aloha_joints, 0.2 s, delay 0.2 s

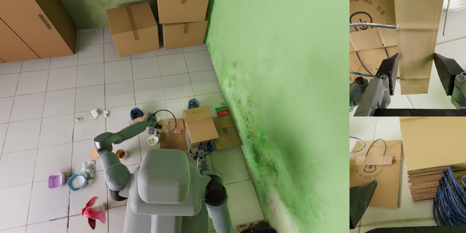R joints -115 72 28 124 12 -14 4, 295 -211 228, 80 11 -59, 14 -99 0, 101. L joints 13 -56 52 -78 65 -39 46, 487 110 113, 15 -14 -98, 13 98 -12, 44. Camera -11 -21 1550, 40 -1 -92, 3 -100 2
[0.228, -0.985, 0.906, -1.355, 1.127, -0.673, 0.806, 0.43, -2.016, 1.263, 0.483, 2.157, 0.211, -0.251, 0.063, 1.00]

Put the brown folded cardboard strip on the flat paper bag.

[0.103, -1.031, 1.113, -1.315, 1.313, -0.778, 0.523, 0.37, -2.016, 1.263, 0.483, 2.157, 0.211, -0.251, 0.063, 1.00]
